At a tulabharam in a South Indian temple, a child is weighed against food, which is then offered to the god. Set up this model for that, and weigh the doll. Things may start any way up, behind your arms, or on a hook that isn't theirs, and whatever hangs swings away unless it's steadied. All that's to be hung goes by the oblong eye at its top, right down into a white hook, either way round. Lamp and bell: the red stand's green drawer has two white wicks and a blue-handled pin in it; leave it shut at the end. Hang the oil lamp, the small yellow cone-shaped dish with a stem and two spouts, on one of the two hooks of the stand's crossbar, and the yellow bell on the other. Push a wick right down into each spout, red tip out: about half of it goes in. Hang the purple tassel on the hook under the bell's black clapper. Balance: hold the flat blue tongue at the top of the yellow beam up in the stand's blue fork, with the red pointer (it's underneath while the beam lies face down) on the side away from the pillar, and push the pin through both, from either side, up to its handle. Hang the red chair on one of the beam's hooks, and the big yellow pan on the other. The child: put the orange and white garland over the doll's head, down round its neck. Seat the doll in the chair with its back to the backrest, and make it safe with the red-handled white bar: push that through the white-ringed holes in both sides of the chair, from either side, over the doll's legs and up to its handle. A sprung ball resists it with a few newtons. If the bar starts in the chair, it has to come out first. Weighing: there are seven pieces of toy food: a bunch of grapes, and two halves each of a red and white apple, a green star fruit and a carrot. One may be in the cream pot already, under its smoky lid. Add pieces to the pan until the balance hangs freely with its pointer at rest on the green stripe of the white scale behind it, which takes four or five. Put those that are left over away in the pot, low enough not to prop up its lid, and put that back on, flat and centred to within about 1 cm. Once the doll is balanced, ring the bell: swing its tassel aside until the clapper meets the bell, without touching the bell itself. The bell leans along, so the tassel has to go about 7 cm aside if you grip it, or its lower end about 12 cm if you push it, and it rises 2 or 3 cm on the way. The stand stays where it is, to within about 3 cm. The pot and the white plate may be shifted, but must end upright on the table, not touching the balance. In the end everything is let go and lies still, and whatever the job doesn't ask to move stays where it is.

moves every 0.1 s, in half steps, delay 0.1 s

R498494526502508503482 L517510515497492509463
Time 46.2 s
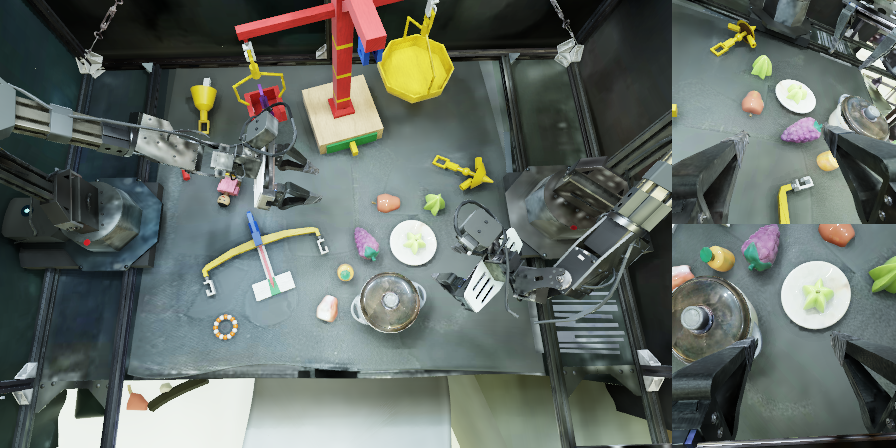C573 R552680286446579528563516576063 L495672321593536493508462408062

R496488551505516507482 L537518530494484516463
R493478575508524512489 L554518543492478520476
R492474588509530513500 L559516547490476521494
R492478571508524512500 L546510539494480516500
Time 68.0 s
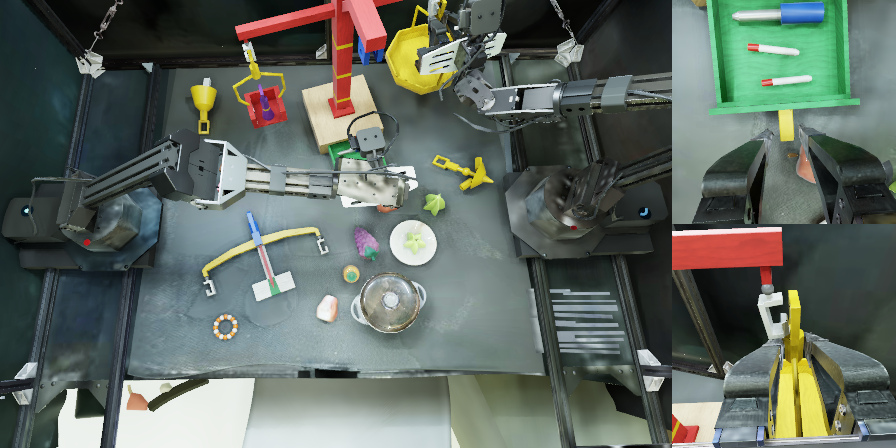C573 R548646396467511594594500533015 L520702331490590543596497527020

R522510507
R522512507
R518512505
R512512504
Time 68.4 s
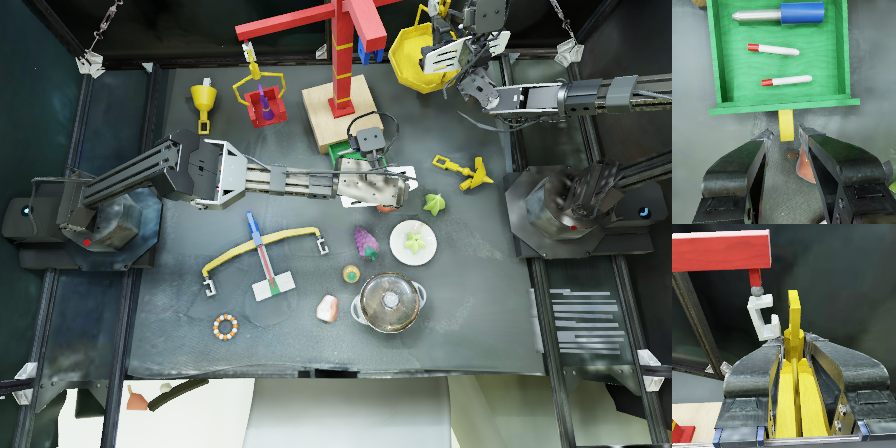C573 R549646397467511594594500533015 L520702331490590543596497527020

R511514502
R512514504
R512512504
R508510502
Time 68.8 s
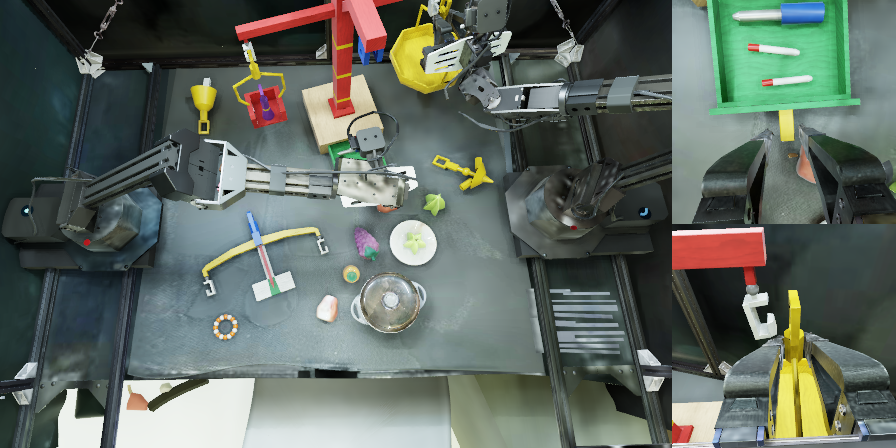C573 R550647397468512594595500532015 L520702331490590543596497527020

R506506501
hold
R501504502
hold
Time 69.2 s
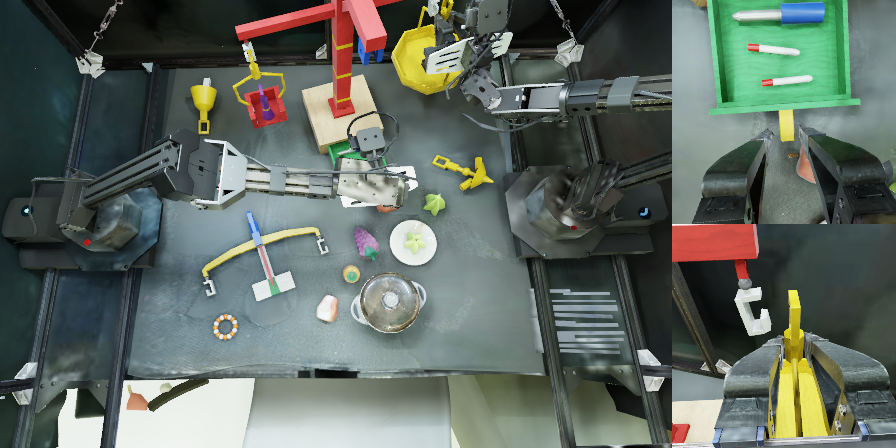C573 R551647397468513594595500532015 L520702331490590543596497527020

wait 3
R512502497 L503484493
R523500494 L502470489
R529504468497498499490 L494446480
R525508441496496498490 L482430474500500500500
R513508448 L483446478
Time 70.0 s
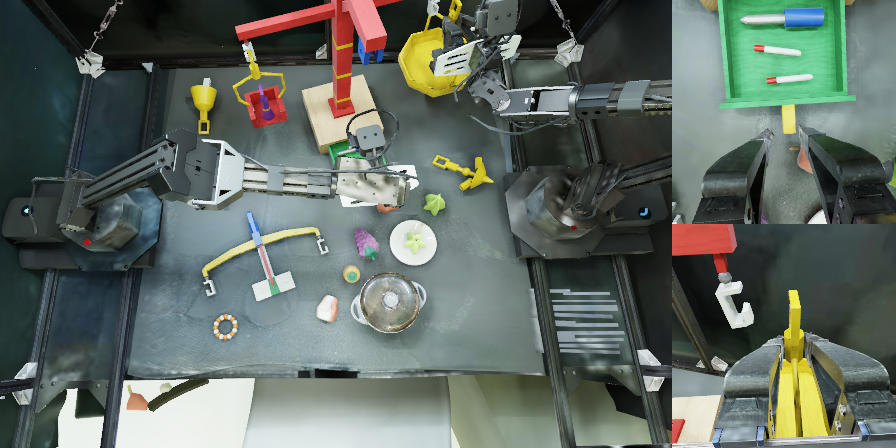C573 R556648393469514594595501531015 L519695329490590543596497528020

R507514442495494496490 L464458483
R513522438494496495490 L447462483
R514526425493496493490 L437452485
R505526419493492493490 L431460484
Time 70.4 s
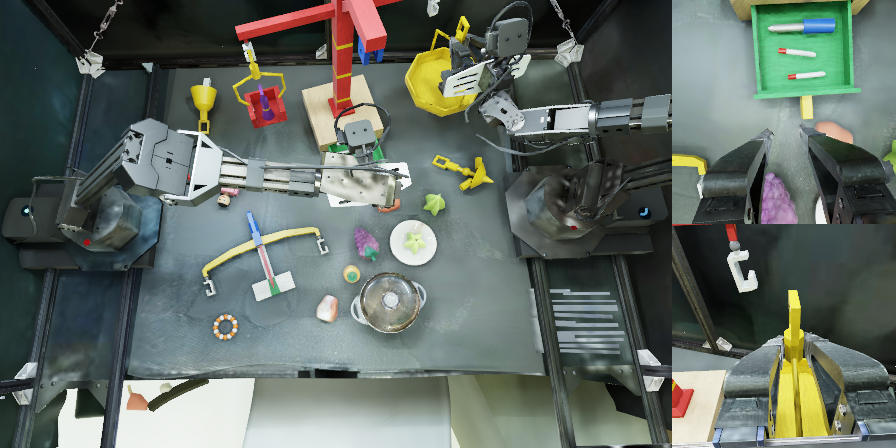C573 R558651383467518593594500534015 L512686327490590543596497528020

R497530417493490493490 L427468485
R490532417493490493490 L425478486
R490530417496490491490 L430484490
R489526416498488489490 L434490492
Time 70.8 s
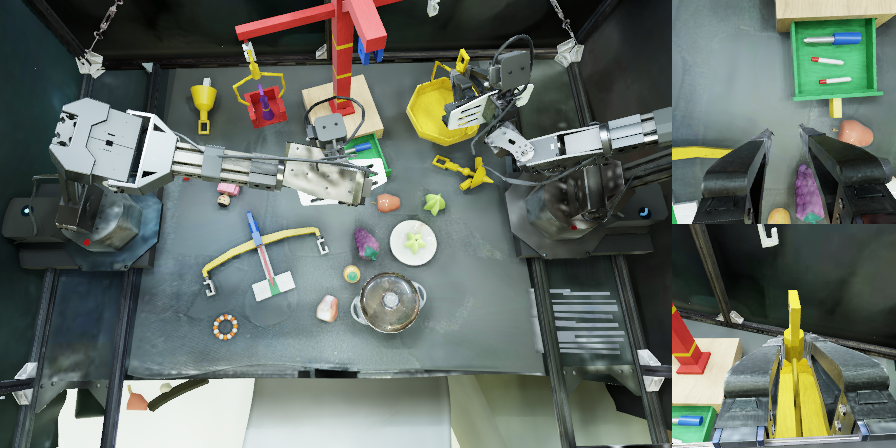C573 R557655368463523590592500538015 L500679324491590543596496528020

R487526417499488488490 L438496491
R491524416502488489490 L447500493
R495520414505488489490 L451504492
R496516413508486490490 L455508494
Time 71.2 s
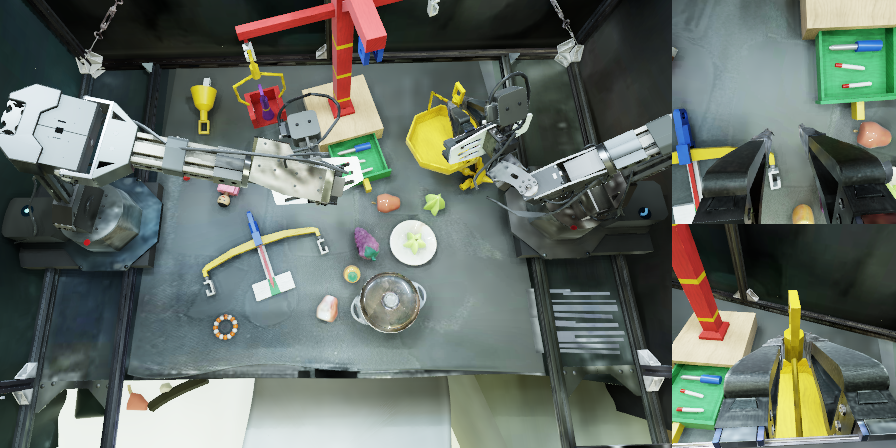C573 R556658354458525587589496545015 L491677323491590543596496528020

R502510414510486493490 L471508496
R506504413513486494490 L483512497
R506500413514486495490 L492514498
R508498412513484498490 L493516497
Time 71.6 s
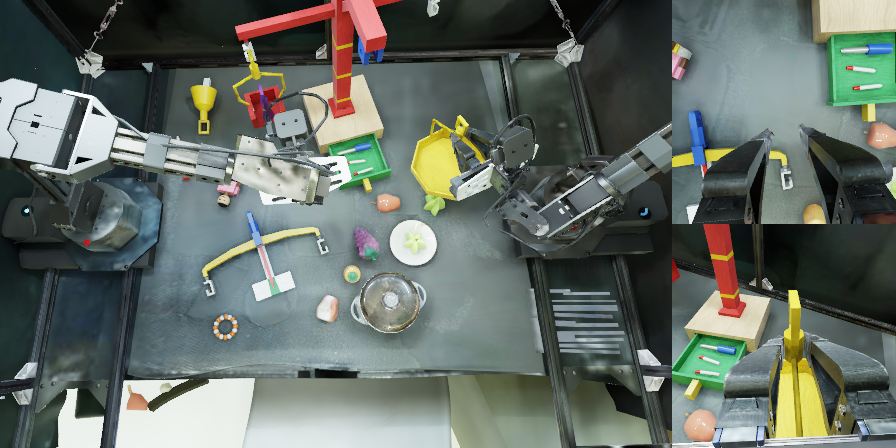C573 R557660339451521585585490551015 L487676323491590543596496528020

R510496411513484501490 L496514498
R512494412513484501490 L496514498
R516494414511482502490 L494516499
R520496412509482503490 L497514499
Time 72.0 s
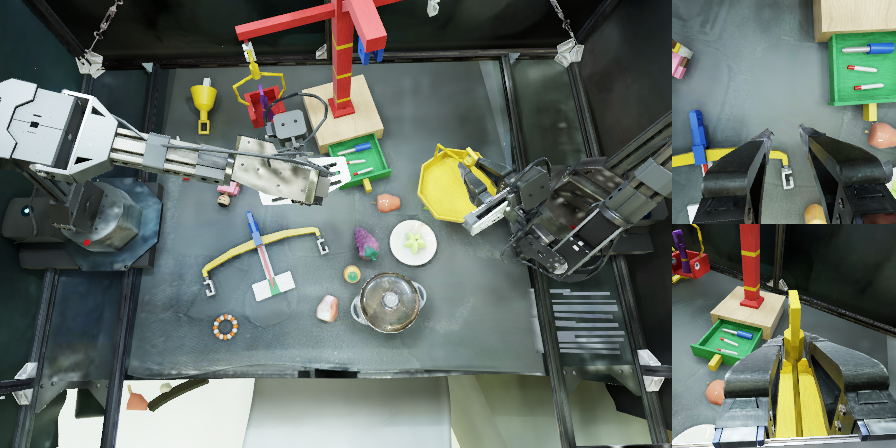C573 R560659325443516581580488558015 L487676323491590543596496528020

R520498412511482505490 L499512498
R522502412508480504490 L500510500
R525504413505480507490 L500508500
R526506414503480508490
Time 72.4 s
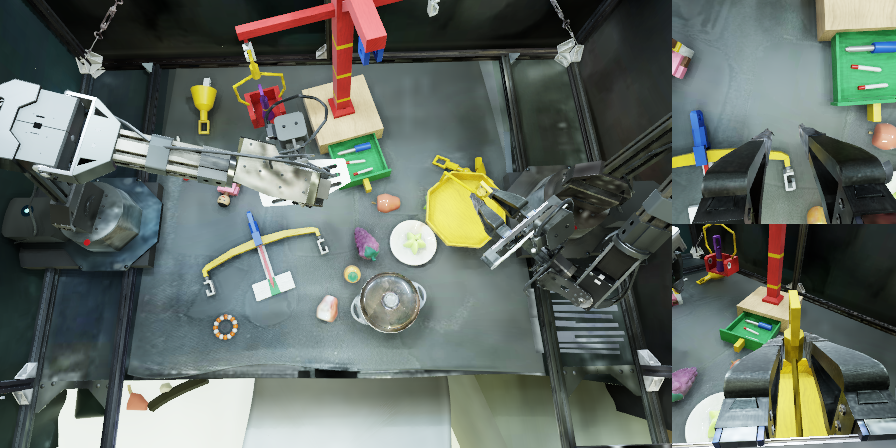C573 R564660310434511575574488567015 L487678323490590543596497528020

R526512414500482507490
R526516417497482507490
R523516427496484505490
R519516436495486503490
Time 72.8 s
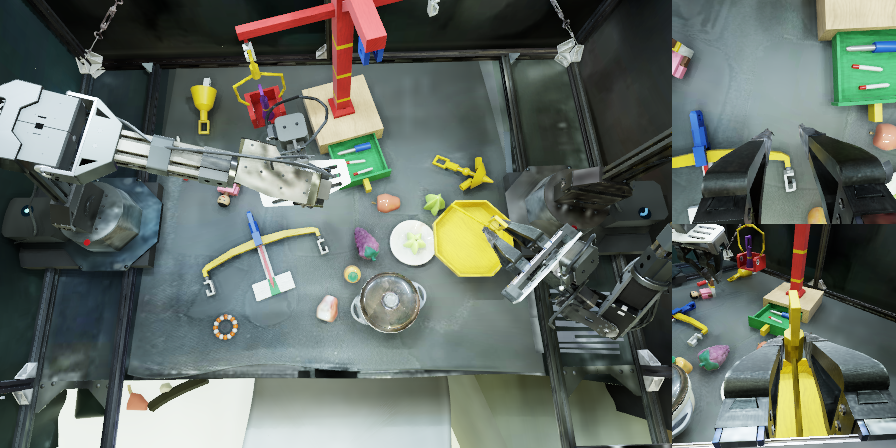C573 R568662296427510567567493574015 L487678323490590543596498528020

R517518447494488502490
R514516454494490502490
R513514462494490502490
R508510473497492502490
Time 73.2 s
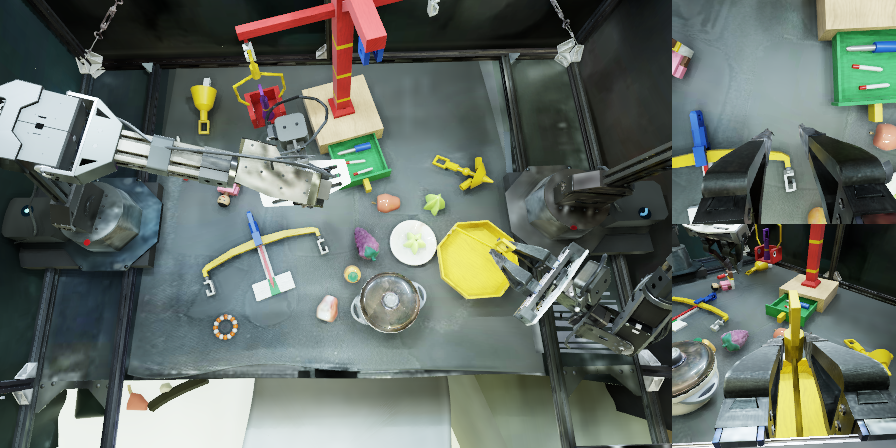C573 R570665289423511563563497578015 L487678323490590543596498528020

R509510477498494501490
R507508478498496501490
R507508478497496499490
R506508481497496499490
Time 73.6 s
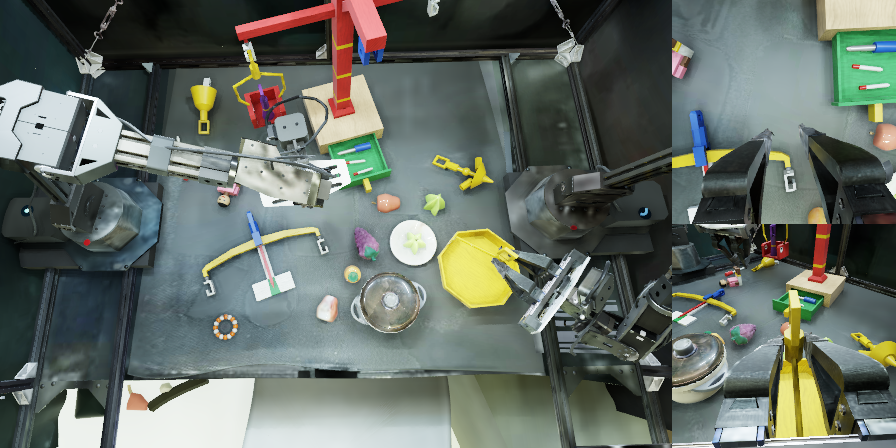C573 R571666286422512561561498579015 L487678323490590543596498528020

R506508481497496499490
R506506481496494501490
R505506482498494501490
R505506487
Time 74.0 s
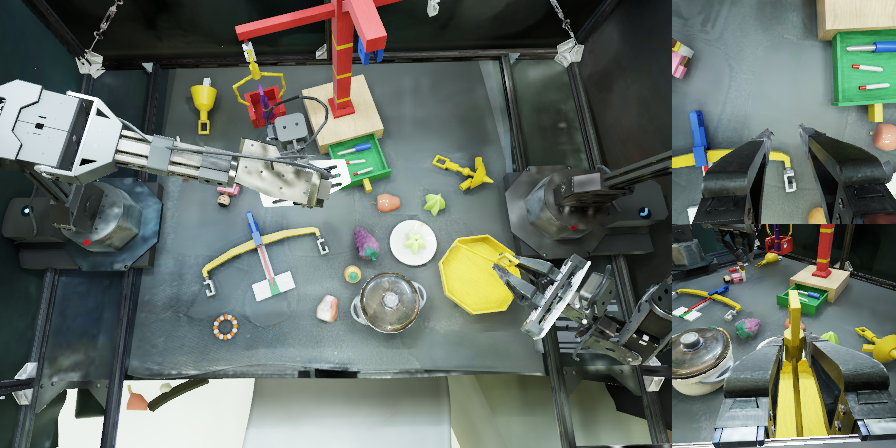C573 R571668284421513560560500580015 L487678323490590543596498528020

R505504489
R503502491
R504502492
R503500493
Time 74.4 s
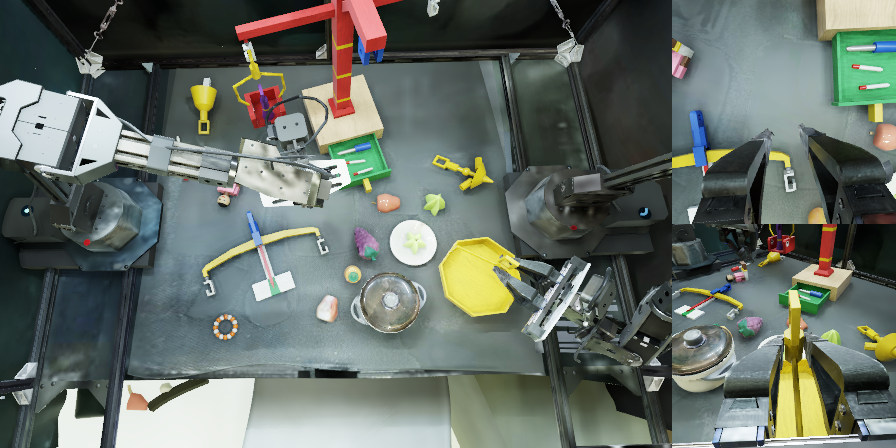C573 R572668283420513559560500580015 L487678323490590543596498528020

R504500495
hold
hold
hold
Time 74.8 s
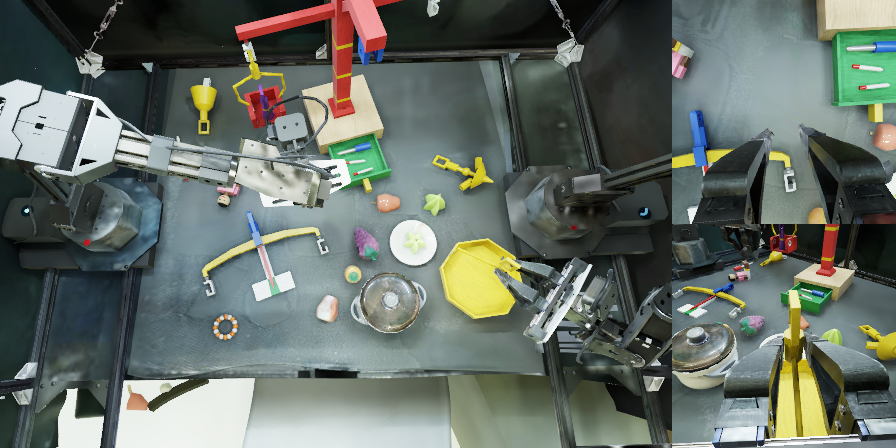C573 R572668283420513558559500581015 L487678323490590543596498528020

hold
R500512500
R500522500
R500522500
R501522502
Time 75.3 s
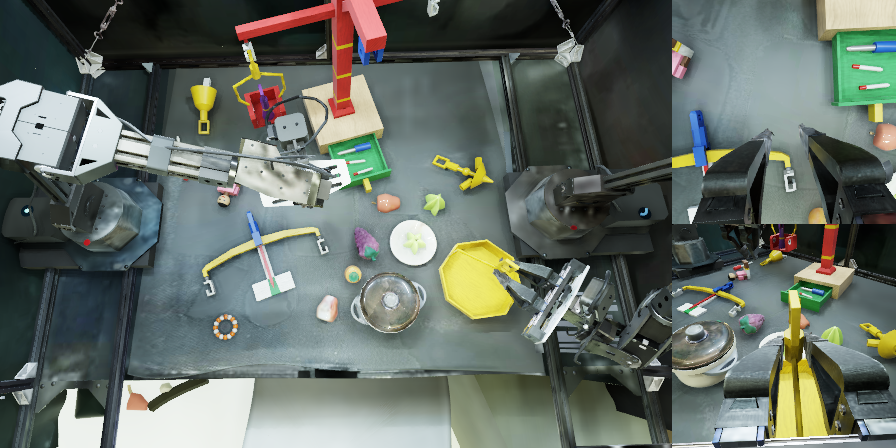C573 R572671282420512558559500581015 L487678323490590543596498528020

R501520502
R501520502
R501518502
R501514502
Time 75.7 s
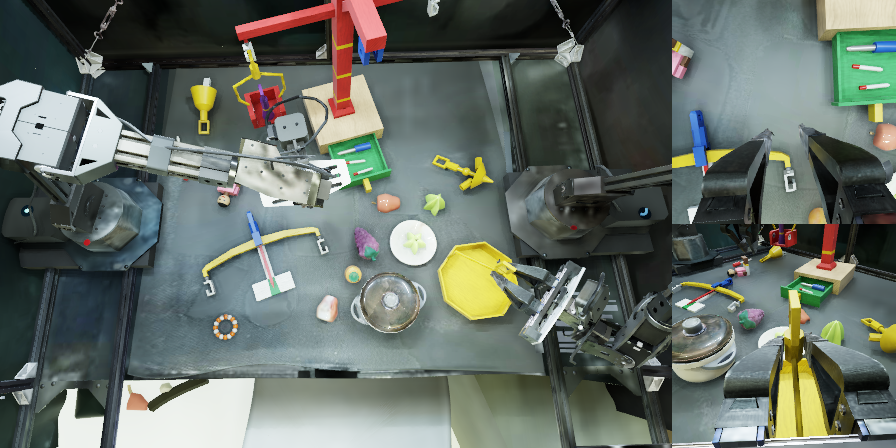C573 R572674282420512559559500581015 L487678323490590543596498528020

R501512502499500498490
R501512502
R502514503
R502512503
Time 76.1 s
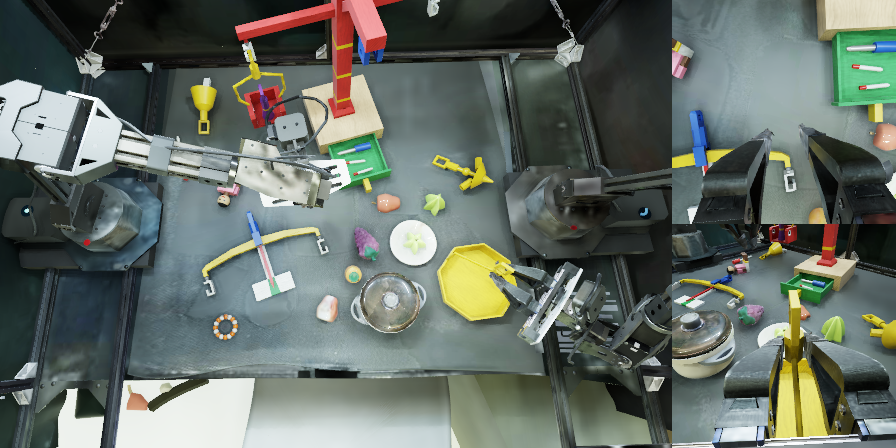C573 R572676282420513558559501581015 L487678323490590543596498528020

R499508503
R499504503
R499504503
R501504504
R501506504
R499504503
R499504503
R499504503
R501504504
R499504503
R499504503
R501504504
R501504504
R499502503
R499504503500502500520
R499502503500502500520
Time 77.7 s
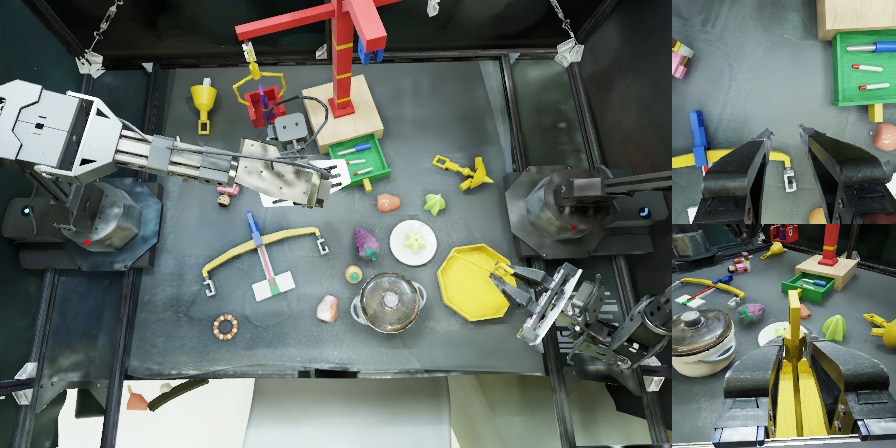C573 R572676282420513558559501581017 L487678323490590543596498528020

R499502503500502500516
hold
hold
hold
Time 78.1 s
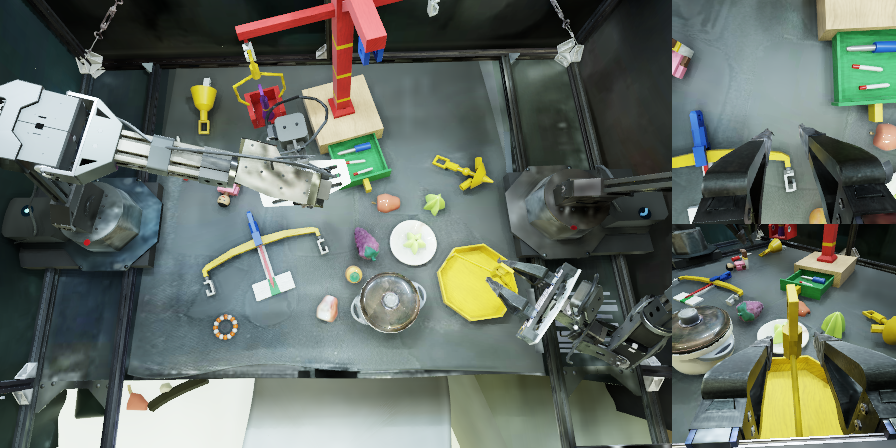C573 R572677282420513559559501581033 L487678323490590543596498528020

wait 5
R513498491
R524496479
R536490471497504492500
R542484466494506485500
R529474478488510472500
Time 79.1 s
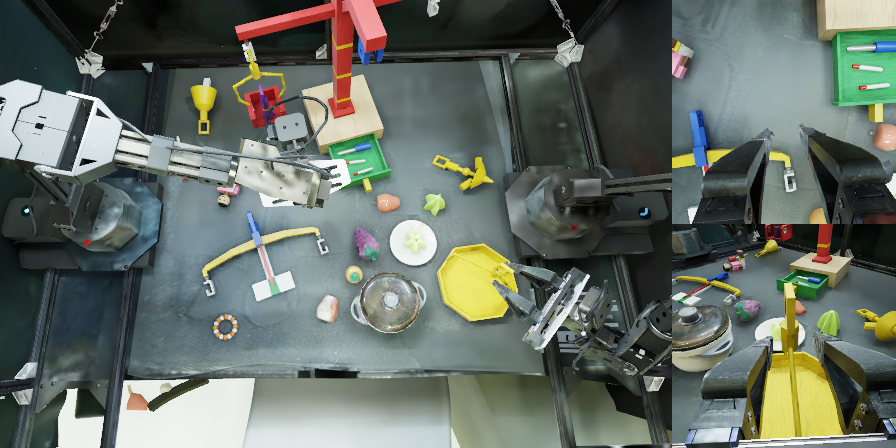C573 R577675280423515561562498578033 L487678323490590543596498528020

R514466488484514465500
R500460500479512461500
R492456506477512460500
R488454508473508460500
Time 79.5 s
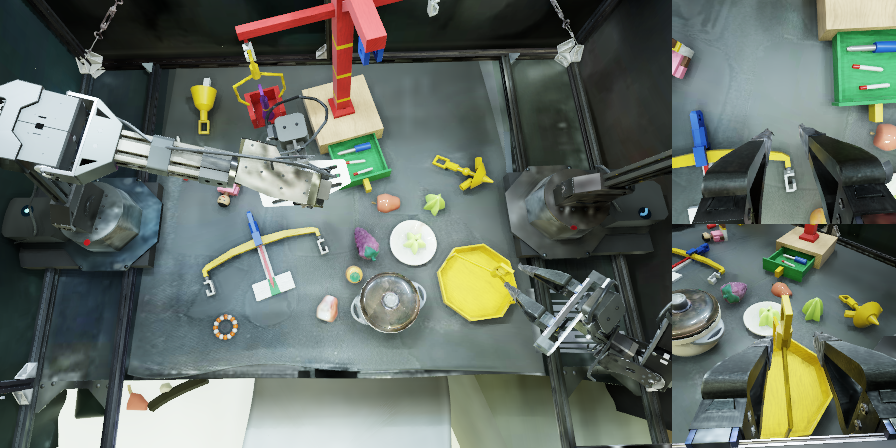C573 R578669279433537565566490574033 L487678323490590543596498528020

R488452508469506461500
R486452515469502461500
R482454520469500461500
R476466529473500460500
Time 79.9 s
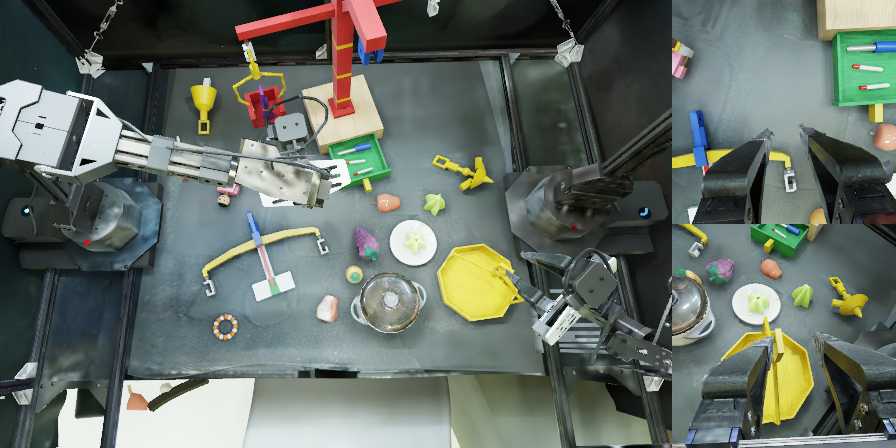C573 R576661283447561559564483575033 L487678323490590543596498528020

R472476534476500458500
R471490539481500457500
R469500543482500459500
R468512546482500459500
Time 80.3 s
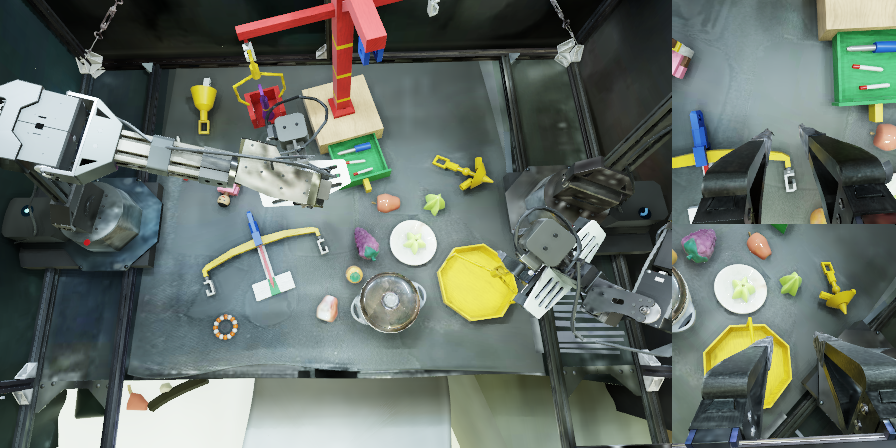C573 R572659292467578553558472576033 L487678323490590543596498528020

R467518547482502459500
R464524551480502460500
R465530555479502461500
R474520532484502477500
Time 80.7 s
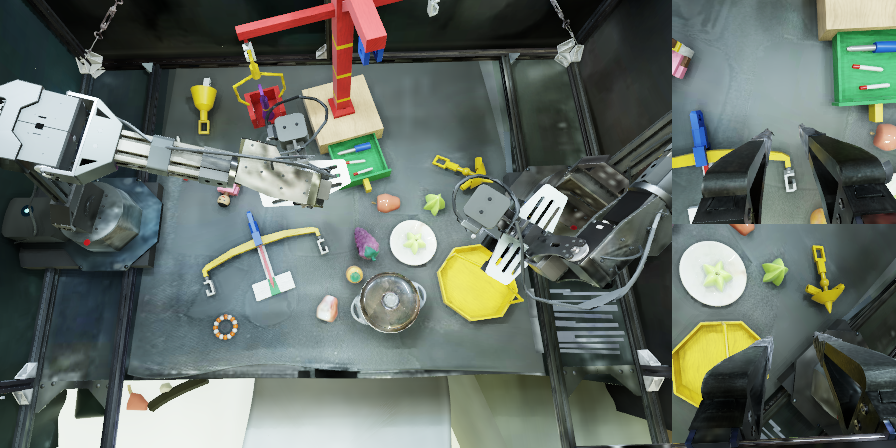C573 R567663303491588546550464579033 L487678323490590543596498528020

R475524531482504481500
R476530536478500479500
R475528539480504482500
R477532545479506483500
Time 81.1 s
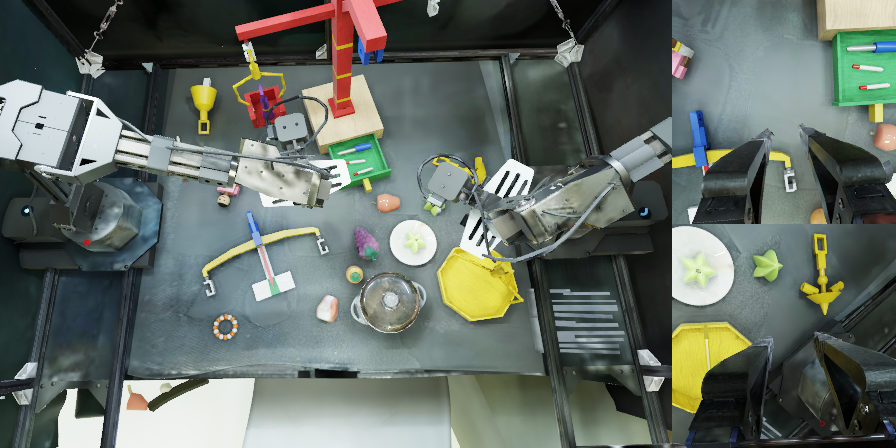C573 R565668312505593537547465581033 L487678323490590543596498528020

R479538548476504483500
R481536550475506485500
R488540554475506488500
R491544554470506489500
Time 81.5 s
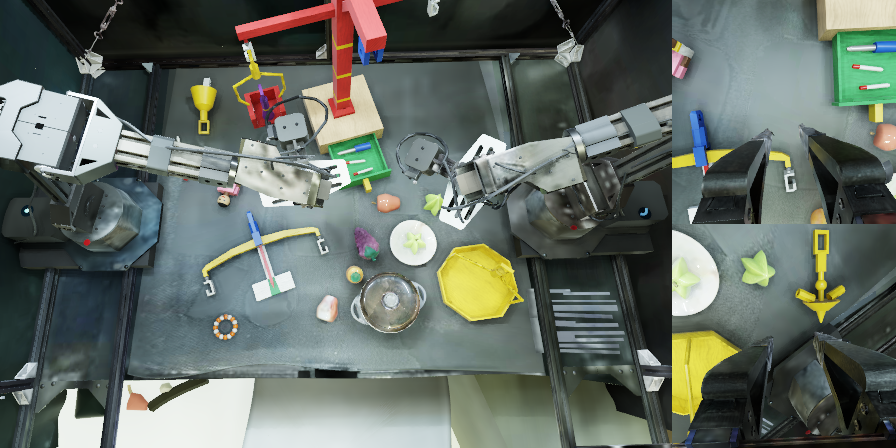C573 R563673321517596525544471585033 L487678323490590543596498528020

R493544558472508490500
R499546559471510493500
R503548558471510496500
R504546555474510498500
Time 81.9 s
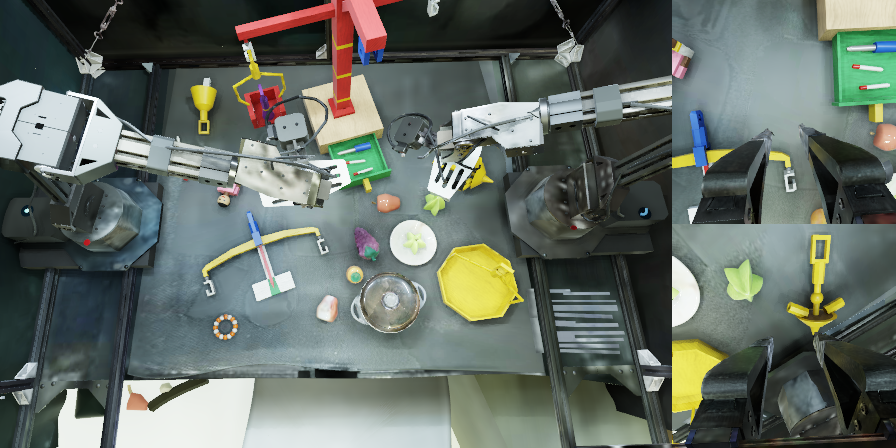C573 R564681332524597507547482587033 L487678323490590543596498528020

R505540550477510501500
R507536542481508504500
R506530534483508504500
R502520521488504503500
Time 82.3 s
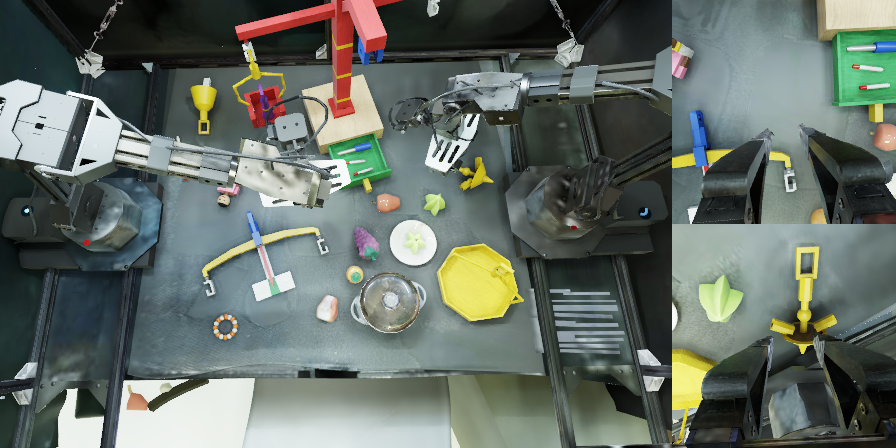C573 R566687341525597494551492586033 L487678323490590543596498528020

R502518518491504504500
R500518514491502504500
R501516516491504504500
R499514513493504505500
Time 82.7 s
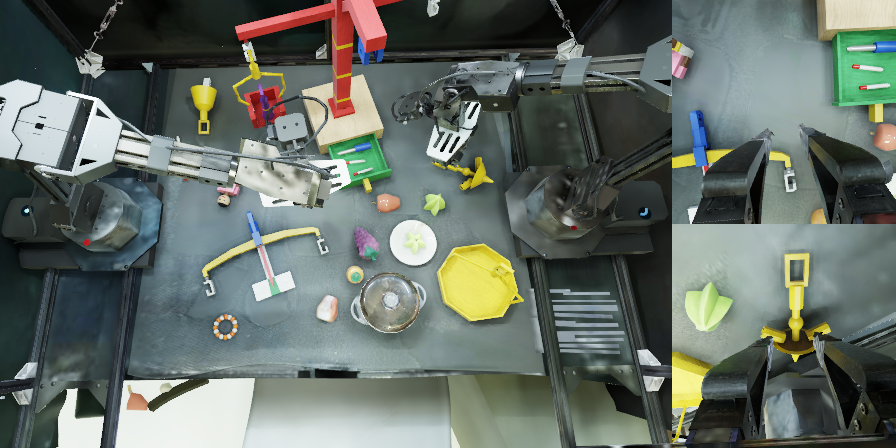C573 R567689344524596488553497585033 L487678323490590543596498528020

R498512511495502503500
R498510508495502503500
R498510508495502503500
R497510509496502505500
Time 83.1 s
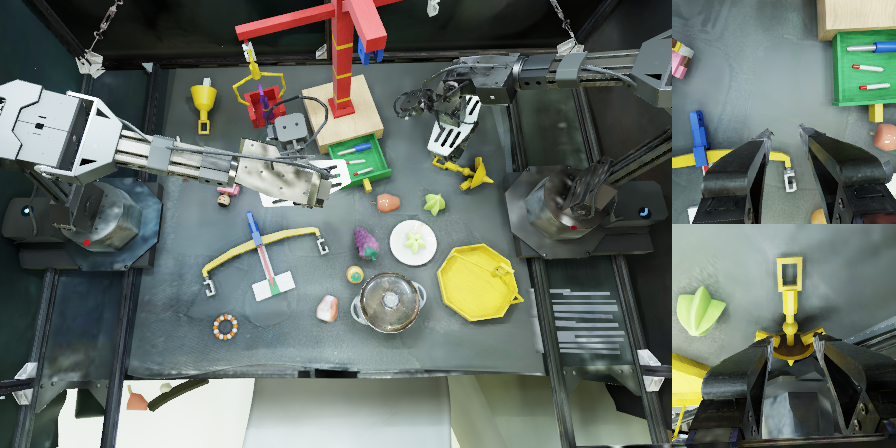C573 R568691346523596485554500584033 L487678323490590543596498528020

R494510509496502505500
R495506503
R494504502
R492504498
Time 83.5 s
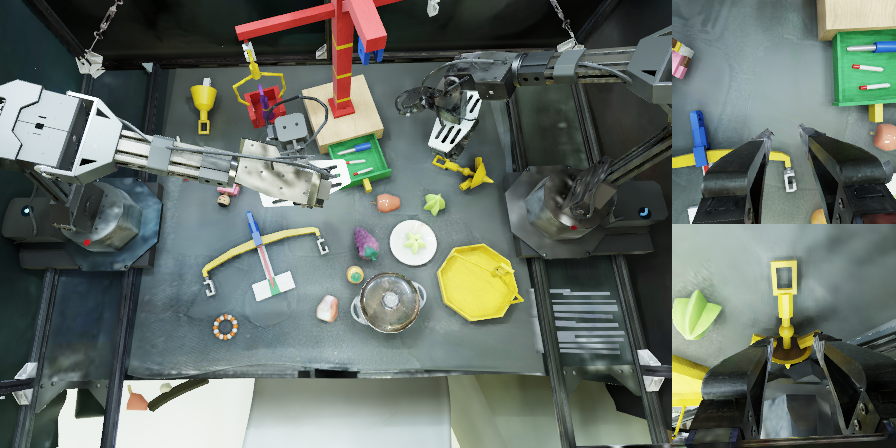C573 R569691347523596483555501583033 L487678323490590543596498528020

R493502500
R493502500
R493502500
R494502499
R496500501
hold
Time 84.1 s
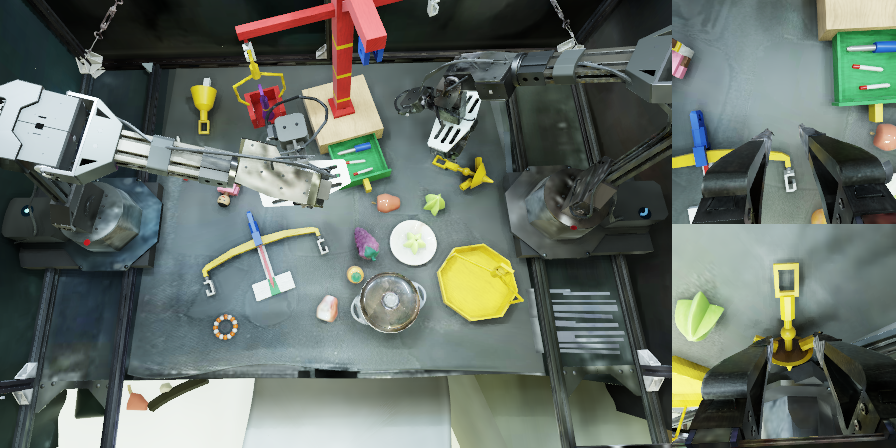C573 R568692347522596483555502583033 L487678323490590543596498528020

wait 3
R501514497
R503528498
R505542494500498500500
R509544492
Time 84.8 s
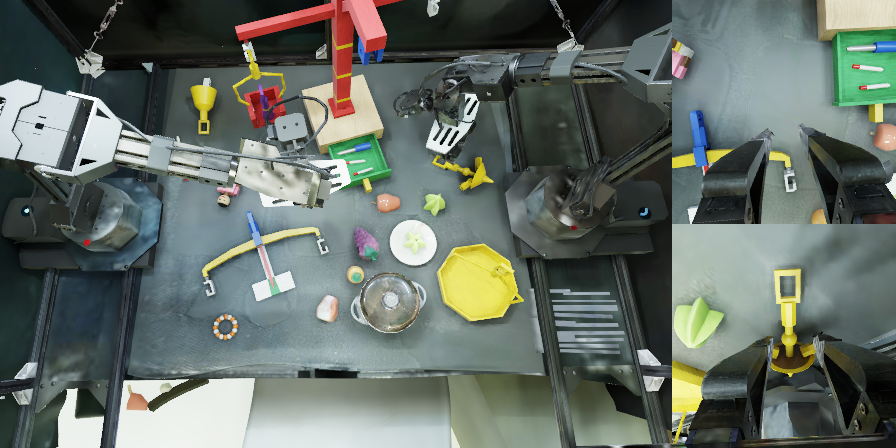C573 R568695347521596483555502583033 L487678323490590543596498528020

R506536491
R508530490
R508526490
R506524491
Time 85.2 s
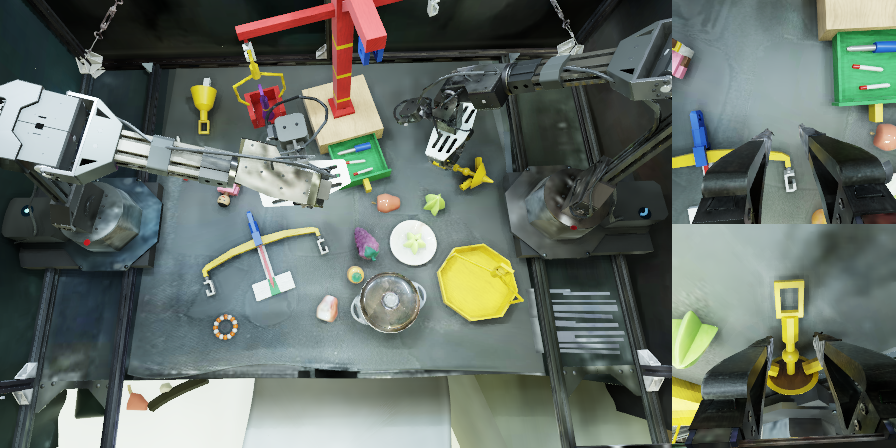C573 R569701346521596484555502583033 L487678323490590543596498528020

R504520492
R504514492
R504512492
R504512492500498500500
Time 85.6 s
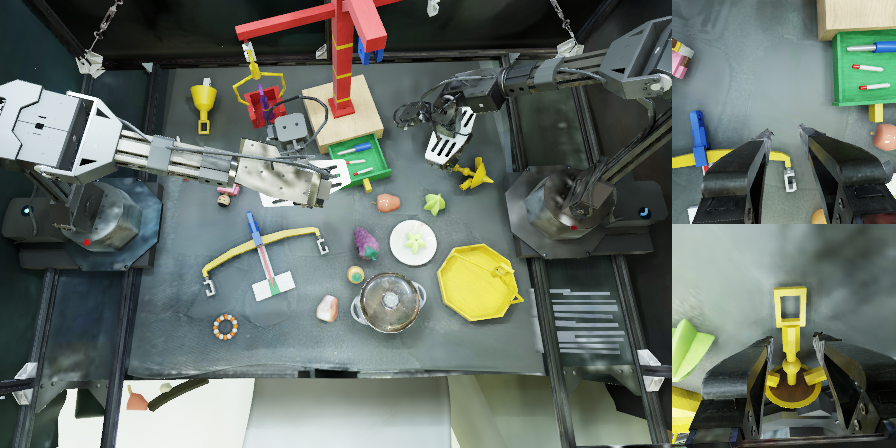C573 R569704346521596484555503583033 L487678323490590543596498528020

R504514492
R505514489
R506512491
R504506492
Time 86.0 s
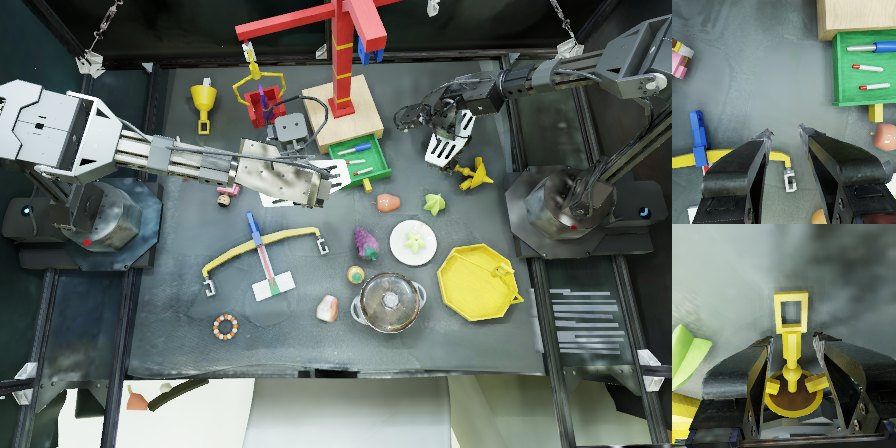C573 R569706346520597484555503583033 L487678323490590543596498528020

R504504492
R504502492
R503502493
R503502493499496498467
R504502495500498500467
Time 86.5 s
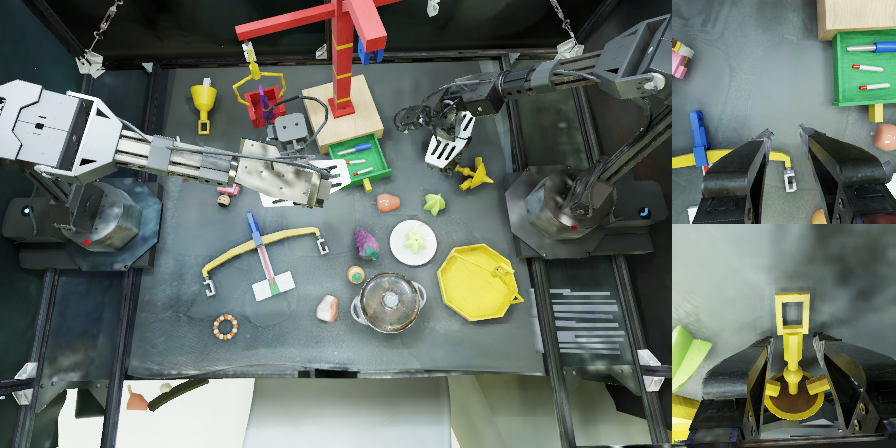C573 R569706345520597484554503584020 L487678323490590543596498528020

R502502496500498500480
R501500497500500500486
R501500497500500500486
R501500497500500500486
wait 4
R500484500 L509506506498486494495
R498468501 L517514515495472489495
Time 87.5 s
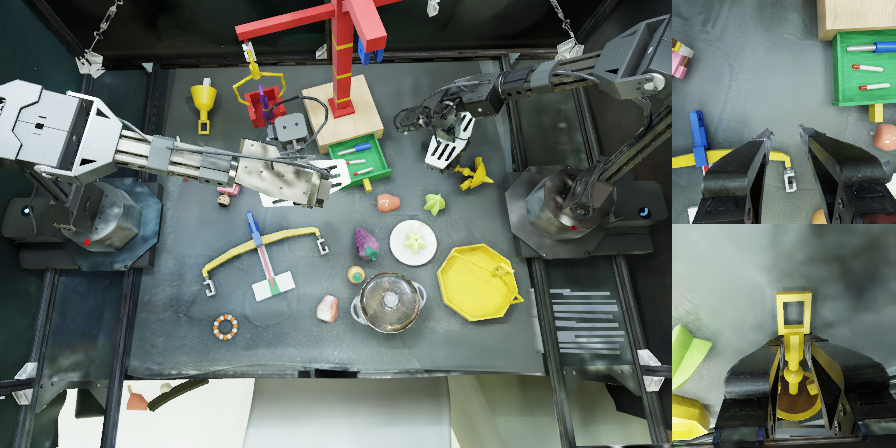C573 R570706345521596484554503584015 L487678323490590542595497530019

R494444499495500506490 L526518521493462486500
R486426497492498513490 L528518527491458487500
R473424496486496526490 L528518527491458487500
R467430494483494536490 L529518524490458485500
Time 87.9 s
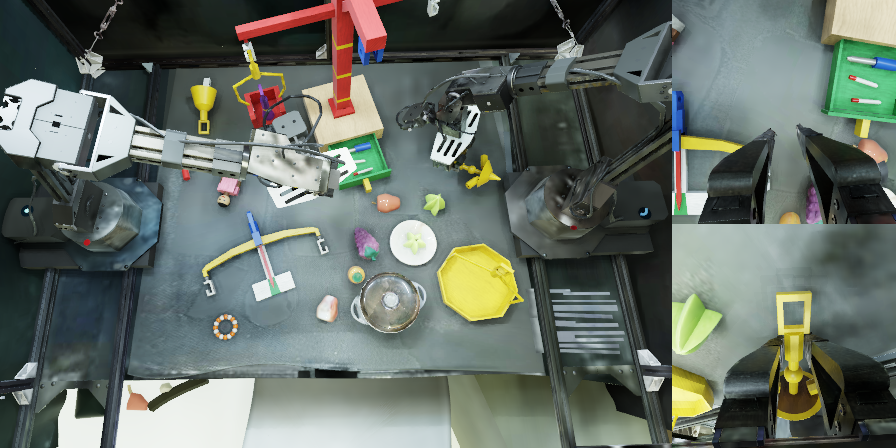C573 R570697343517596478551510586015 L492681326488593535586491551016

R461438493482492541490 L529516524490460485500
R459442494483492543490 L530518526493460486500
R457442498484492545490 L529518529493458486500
R458442499487492545490 L530516530491458487500
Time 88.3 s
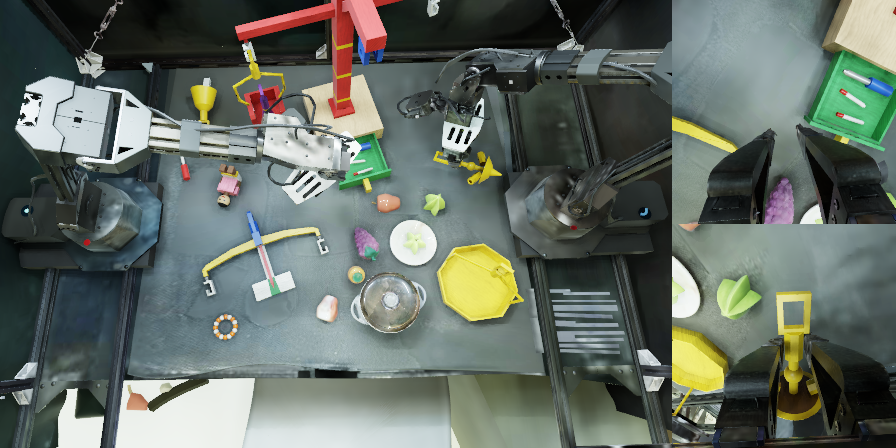C573 R565688340498594467539531587015 L496684329489595528570488571016

R458442502490492546490 L528516530491458487500
R457440500493492546490 L529516531491458487500
R457438498493490546490 L529516531491458487500
R458436495490490546490 L529516531491458487500
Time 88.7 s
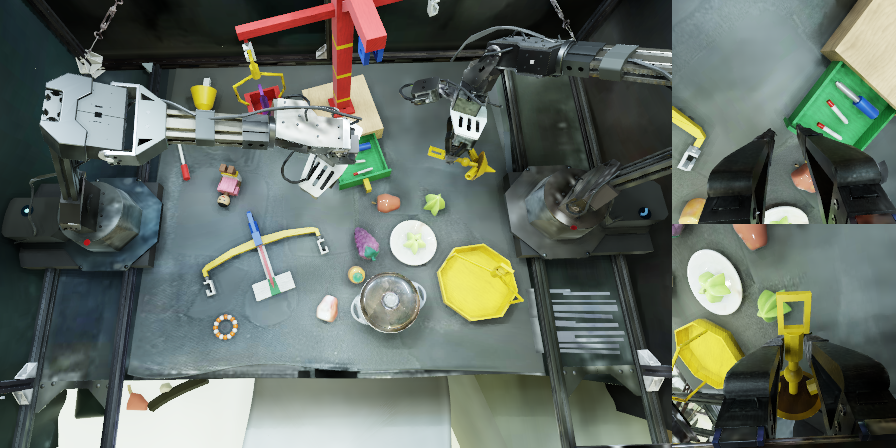C573 R559680339477589460522545587015 L501687334490597520549487586016

R460436491487488545490 L528516534489458488500
R458436488486488543490 L528514537491458487500
R458432488486486543490 L528516537489456488500
R457430486486486543490 L526514538489456488500
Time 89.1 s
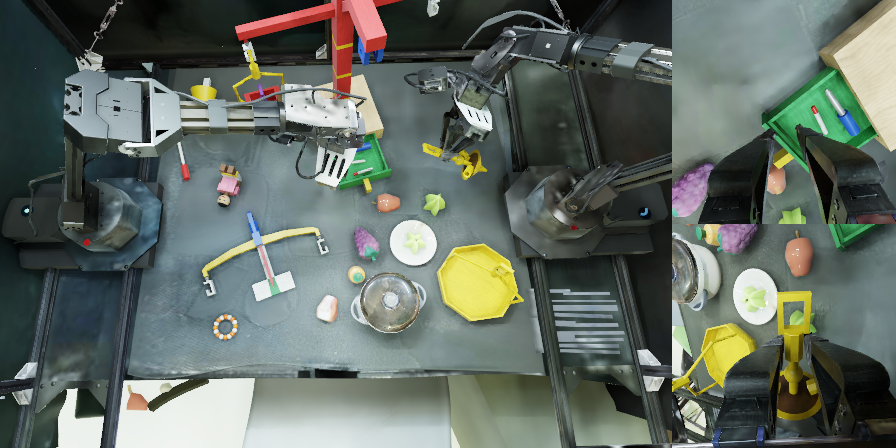C573 R553672335462577449501556583015 L506690340493599513525489596016

R458428488486486543490 L526516538489458488500
R459426487486484543490 L526514538491458487500
R462426487485484542490 L523520537490458490500
R465428488483484543490 L522522536490462490500
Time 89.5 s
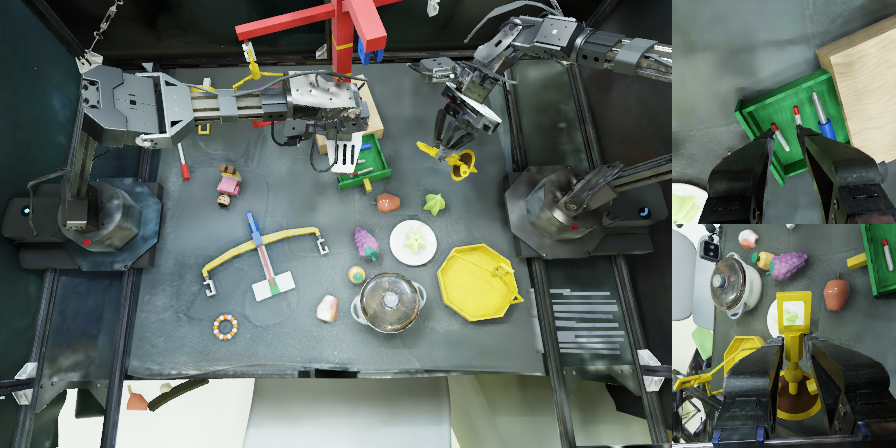C573 R548662330452562437478560576015 L510693346496600506499494600016

R468426488483486543490 L514528524494476495500
R469426490483486543490 L508530516497488495500
R471424493482486541490 L505520507498494497500
R472424495480486542490 L501510502
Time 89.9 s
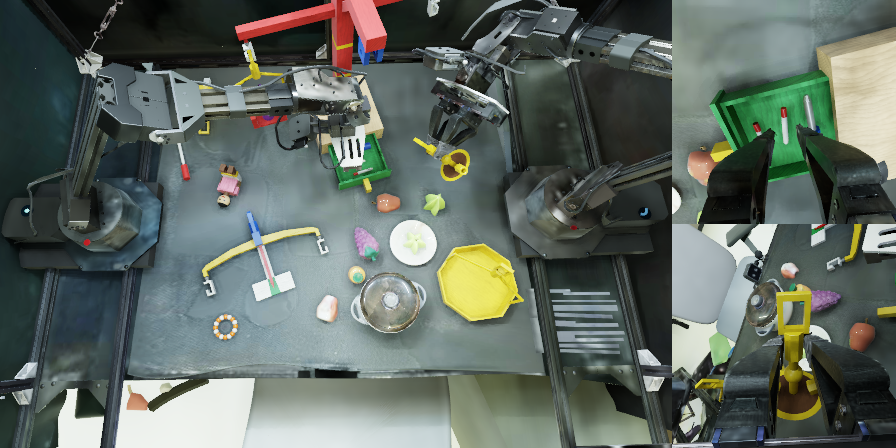C573 R544652326448543426456560566015 L512697349499600504490496599016

R476424497482486544490 L498504501
R480424499482488544490 L497504502
R484424501483488543490 L497504502
R485426503483488543490 L495504503
